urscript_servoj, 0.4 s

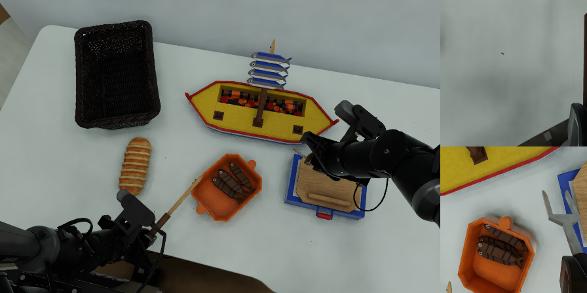R joints 12 106 -64 27 38 10, 372 -147 182, 18 32 -93, -28 -89 -36, 14. L joints -43 101 -10 -5 -20 -13, 164 151 84, 31 -28 -91, -45 -89 12, 14. Camera 116 -16 823, 36 8 -93, 23 -97 0
servoj([0.2068, 1.8563, -1.1168, 0.4771, 0.6695, 0.1813]) # right
rq_move(220) # right
servoj([-0.7441, 1.7543, -0.1782, -0.0927, -0.3470, -0.2184]) # left
rq_move(220) # left

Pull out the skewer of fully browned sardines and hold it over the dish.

servoj([0.0996, 1.8909, -1.1989, 0.2961, 0.6430, 0.0908]) # right
rq_move(255) # right
servoj([-0.5152, 1.4789, -0.2492, 0.1584, -0.0115, -0.4045]) # left
rq_move(255) # left
